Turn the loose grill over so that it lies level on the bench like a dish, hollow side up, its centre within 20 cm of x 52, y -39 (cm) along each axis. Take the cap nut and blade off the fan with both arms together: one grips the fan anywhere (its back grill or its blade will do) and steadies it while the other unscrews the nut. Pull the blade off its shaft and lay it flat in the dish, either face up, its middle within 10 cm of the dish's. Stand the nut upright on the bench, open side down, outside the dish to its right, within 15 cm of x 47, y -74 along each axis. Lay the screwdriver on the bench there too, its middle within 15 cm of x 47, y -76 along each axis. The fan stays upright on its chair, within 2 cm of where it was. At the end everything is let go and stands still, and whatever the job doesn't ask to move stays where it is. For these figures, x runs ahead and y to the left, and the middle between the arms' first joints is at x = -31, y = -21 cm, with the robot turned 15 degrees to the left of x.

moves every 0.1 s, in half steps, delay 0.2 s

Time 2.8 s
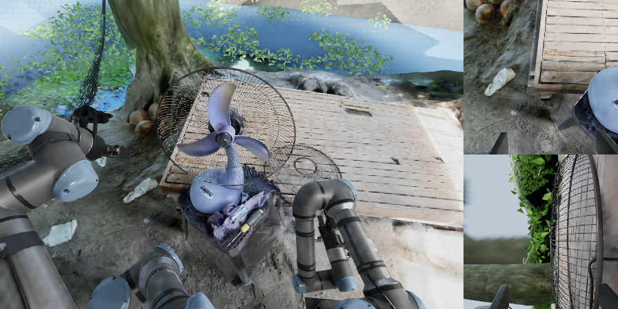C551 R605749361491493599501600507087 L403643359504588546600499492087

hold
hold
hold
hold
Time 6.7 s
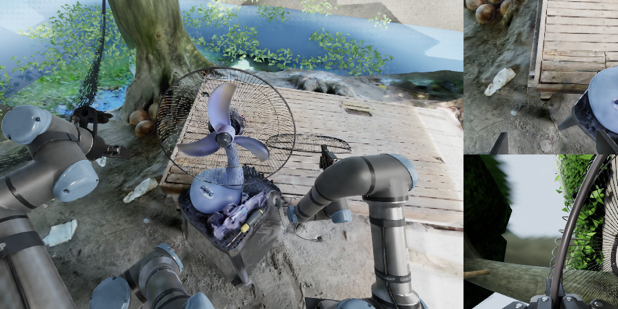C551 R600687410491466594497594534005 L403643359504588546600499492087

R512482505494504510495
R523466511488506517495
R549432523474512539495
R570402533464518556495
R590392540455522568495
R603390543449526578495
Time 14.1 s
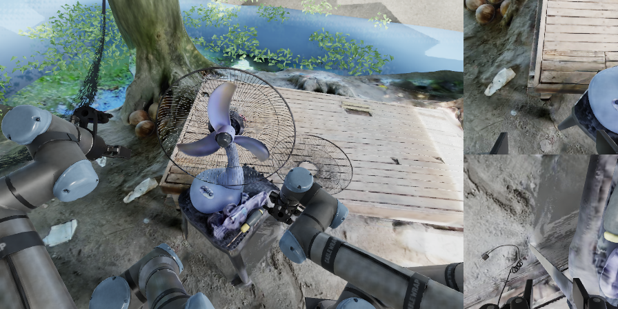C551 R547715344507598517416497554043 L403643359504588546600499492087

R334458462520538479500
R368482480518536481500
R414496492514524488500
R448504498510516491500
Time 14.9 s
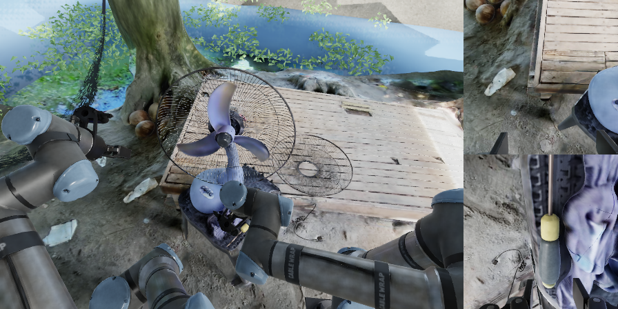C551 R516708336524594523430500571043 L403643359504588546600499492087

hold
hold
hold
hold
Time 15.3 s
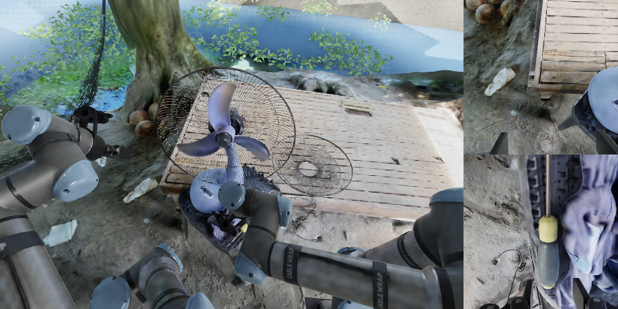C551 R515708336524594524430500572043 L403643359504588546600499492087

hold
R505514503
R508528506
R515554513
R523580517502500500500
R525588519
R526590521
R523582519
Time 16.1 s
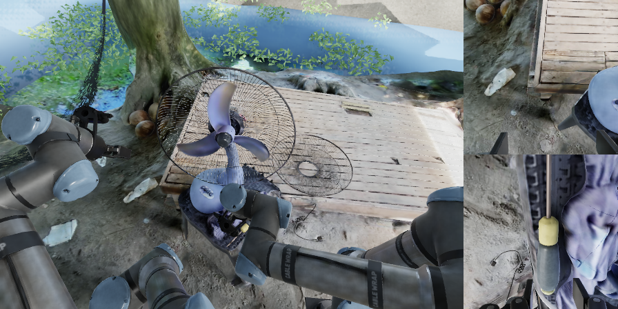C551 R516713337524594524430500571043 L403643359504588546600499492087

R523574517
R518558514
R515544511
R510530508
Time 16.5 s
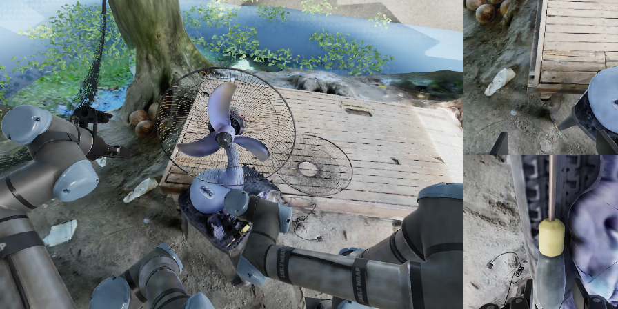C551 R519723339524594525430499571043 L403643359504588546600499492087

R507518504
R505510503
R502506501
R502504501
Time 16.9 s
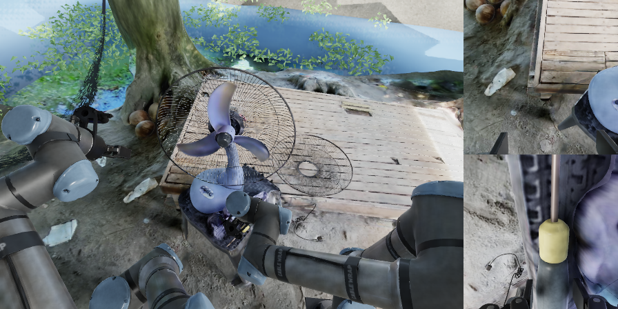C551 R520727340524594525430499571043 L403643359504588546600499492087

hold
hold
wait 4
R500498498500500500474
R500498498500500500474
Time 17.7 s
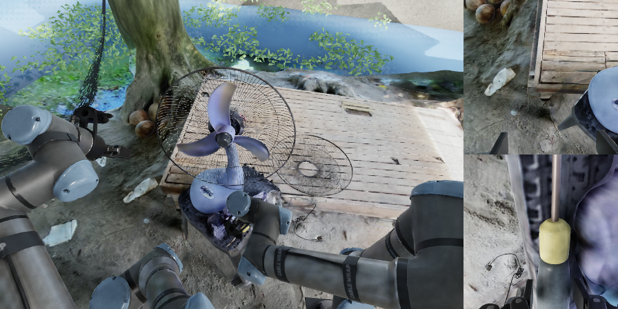C551 R520728341524594525430499571043 L403643359504588546600499492087

R500498498500500500474
R500496498
R508476498500498500485
R516454498499498502486
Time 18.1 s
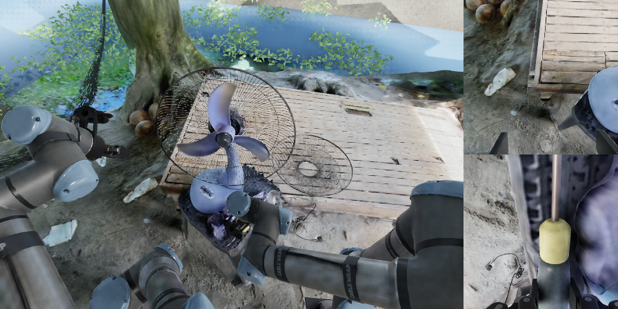C551 R521728340524594525430500571032 L403643359504588546600499492087

R563444514500498508486
R610440529501498514490
R655458547502498516490
R687478558502500516490
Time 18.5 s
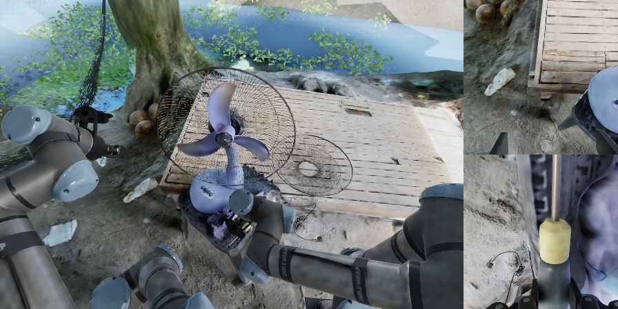C551 R523723341523594525430499571032 L403643359504588546600499492087

R703496566503502514490
R710508571504504509490
R716512576503506503490
R716514578502508500490
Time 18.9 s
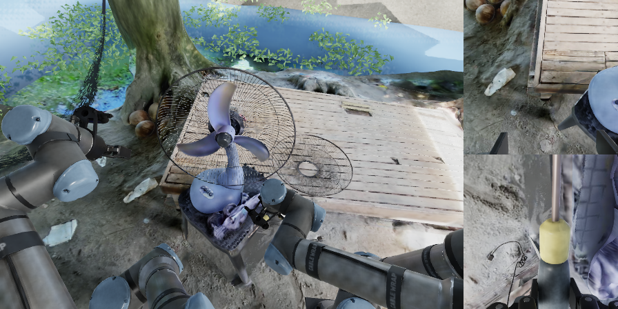C551 R547720348517595525430494571032 L403643359504588546600499492087

R717514582499510496490
R717516582497512495490
R717516584495514495490
R716512588495514495490
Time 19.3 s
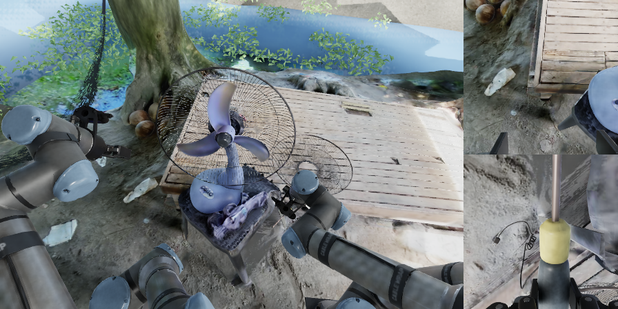C551 R569721357518595525432493573032 L403643359504588546600499492087

R716514588495512495490
R716514588495512495490
R718516587495510495490
R718516587495508495490
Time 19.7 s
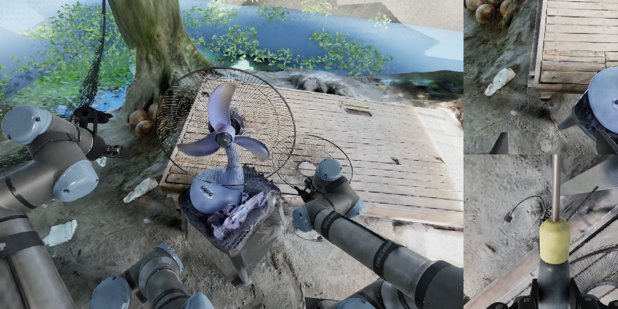C551 R595723367521595522436497577032 L403643359504588546600499492087

R720518585495506497490
R720522585497506497490
R719524583497504497490
R719526583497504497490
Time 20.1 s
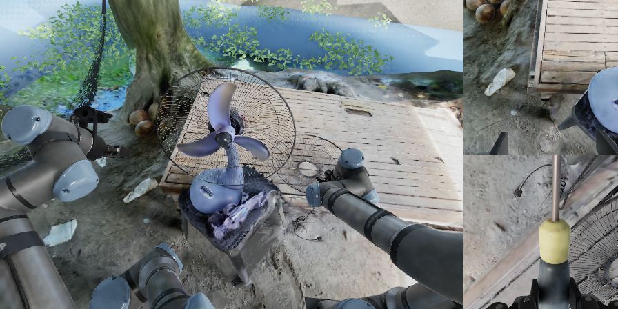C551 R621725377524595519439500579032 L403643359504588546600499492087

R721530581
R721532581499502496490
R721534581
R721536581501500496490
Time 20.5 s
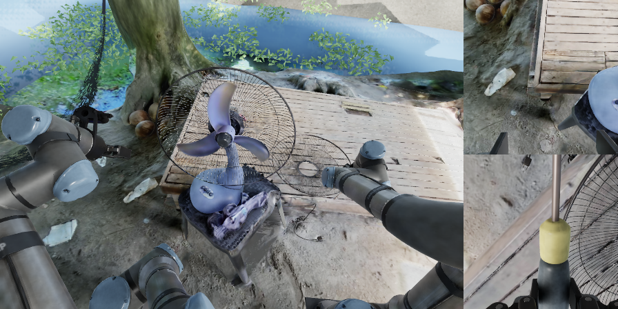C551 R646728387525595517440501580032 L403643359504588546600499492087

R721536581
R720538579501498496490
R719542579503494497490
R718548575503492497490
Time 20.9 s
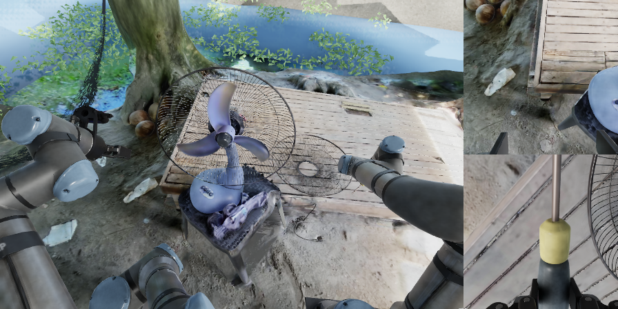C551 R672731397527595517440502580032 L403643359504588546600499492087

R708570569504490499490
R700592563504490499490
R662618548504492501490
R626640536504494501490
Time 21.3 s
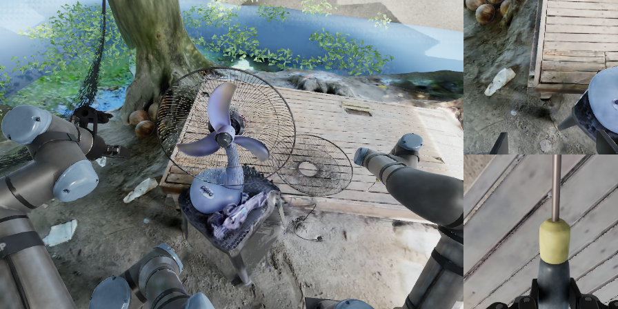C551 R701738408527594519438502578032 L403643359504588546600499492087

R583628521
R550612511
R528584506
R515560503
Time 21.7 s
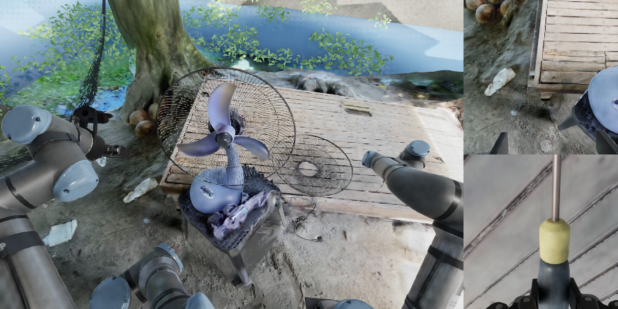C551 R714751412526594521436501577032 L403643359504588546600499492087

R508538500
R504524501
R504514499
R502508500
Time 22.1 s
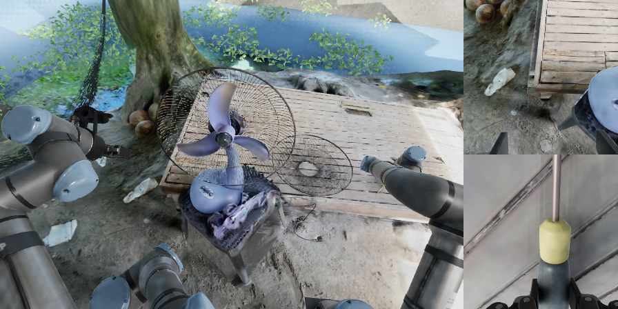C551 R716759412526594522436500576032 L403643359504588546600499492087

R502504500
R502504500
R502504500
hold
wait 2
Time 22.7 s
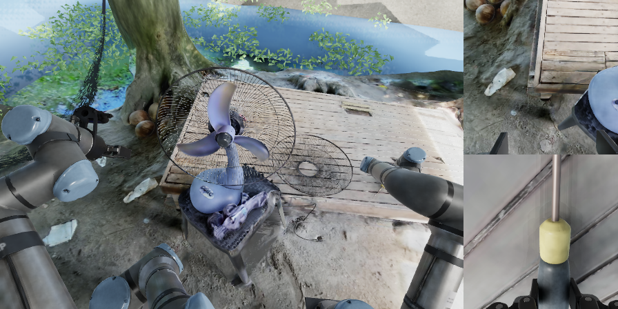C551 R716761412526594522436500576032 L403643359504588546600499492087

hold
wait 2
R500498500500500500514 L504494501500502502500
R500496500500500500514 L511488502502504501500
R500496500500500500514 L522474505503508505491
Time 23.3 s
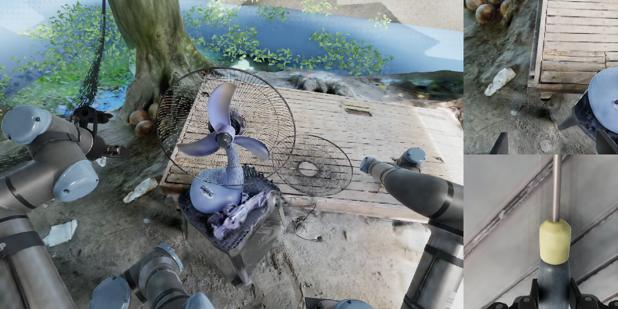C551 R716761412526594522436500576032 L403643359504588546600499492087

R498494499500500500514 L532460507506512507491
R486476495500498498506 L541450509509516510484
R475456490 L546444512509518510484
R439420476497494497500 L548440511509518512486
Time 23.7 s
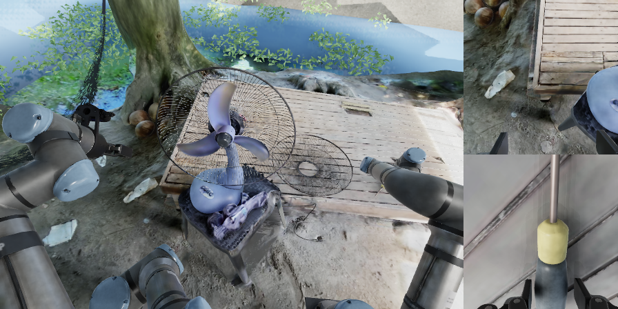C551 R716761412526594522436500576045 L405641359504588547599501489083

R405390465497492495500 L550438513509518512487
R371376453494488491500 L550438511511518512486
R347370444493484489500 L550438511511518512487
R328376436493482489500 L550438511513518511486
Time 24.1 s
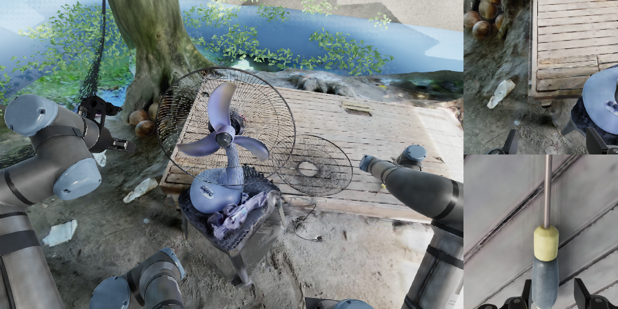C551 R710753410527594522434502575045 L411634360504586550598506482068

R319384430493480489500 L550436511513518511487
R311390424495478489500 L552436510513520511486
R308394421495476489500 L552436510513520511487
R307398417497474488500 L552436510513520511486
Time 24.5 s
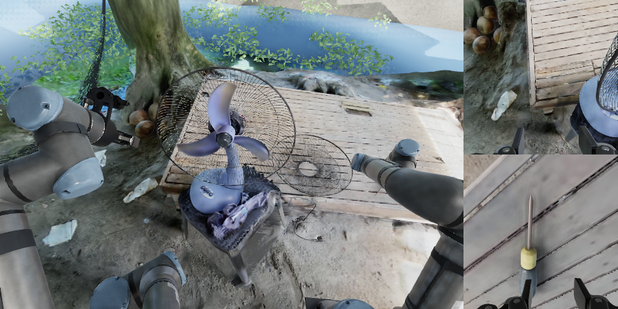C551 R691738403529593521429507570045 L416627362504584554596512475055

R307400417497474488500 L550438511512520514487
R309400414497472488500 L550438513511518512493
R308402412500472490500 L550438513509518512493
R308402412500470492500 L551438515509518512500
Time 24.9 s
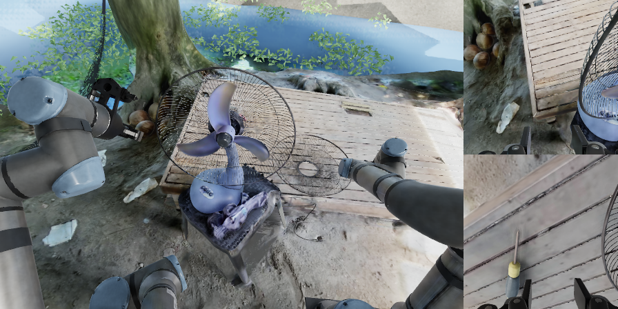C551 R668725394532592523423511562045 L423619363504581558593518468042

R308402412502470493500 L551438516507518511500
R309404414502468493506 L551438516507518513500
R309406414503468495506 L551438516509518512500
R307408415505466495507 L550436511511518512500
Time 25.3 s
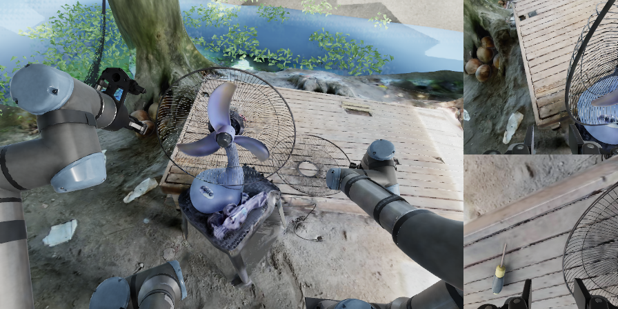C551 R645713384532591526416514553045 L429612364505579561589524462038

R305410415505466495507 L549436507513518511500
R305412415507464496500 L548434501517518512500
R303414418509462496500 L547434497519520512500
R303414418512460497500 L545440498524518513500
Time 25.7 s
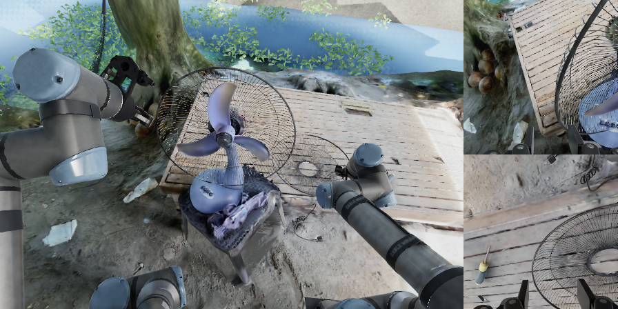C551 R621701374530590532410515541052 L435605366506577563585530457038

R301416418512460497500 L543446498524518513500
R302416420514458497505 L534462504521514509500
R302416420516458498505 L527480508516510506500
R302412422520456497506 L516492508511506504500
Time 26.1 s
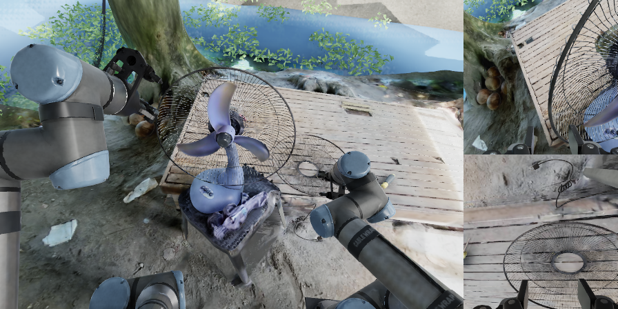C551 R597690364525588541405515526052 L440598366507572569580538453038

R303410424524456498506 L510498508507504502500
R302406430529456501500 L505500505
R302404437533456502500 L502500501
R298398448541458507500
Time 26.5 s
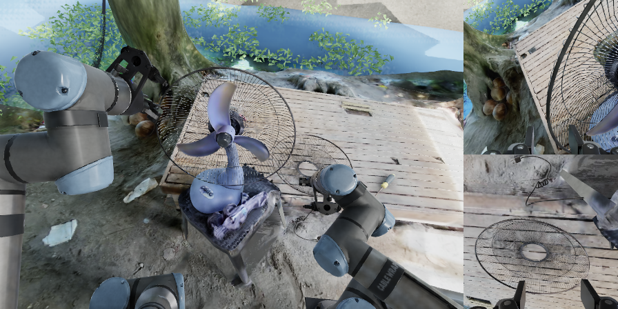C551 R573680355518584551402515510058 L442596367508568573578542453038

R297396458546460510500
R294392473550464513500
R293390484555468516500
R291386497560476517500
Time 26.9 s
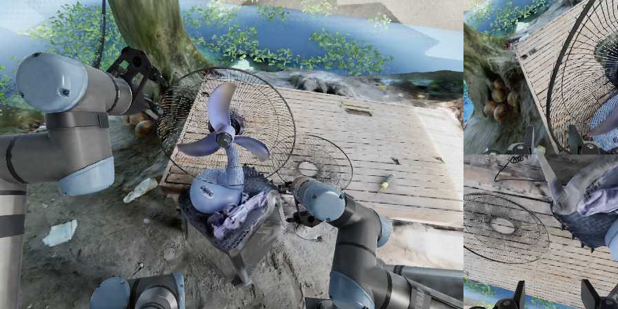C551 R549668349507575566401513495058 L442596367508567573577542453038

R291382505564480520500
R295378512567488521500
R299374517569494522500
R307374520569502522500
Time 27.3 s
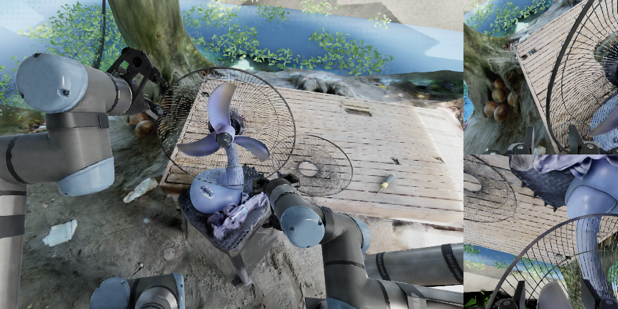C551 R524655349494557582401510486058 L442596367508567573577543453038

R316374522569508522500
R352394517558512519500
R382416512547512515500
R423446506531508511500
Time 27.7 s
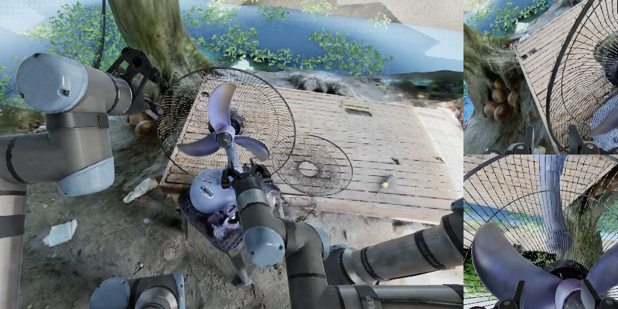C551 R501639352490530595401505488058 L442596367508567573577543453038

R453468503518506506500
R476482502509502504500
R488492501
R496496499
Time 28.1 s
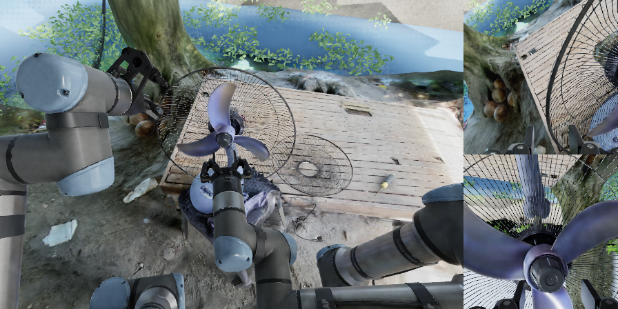C551 R489631353493514599400501492058 L442596367508568573577542453038

hold
hold
hold
hold
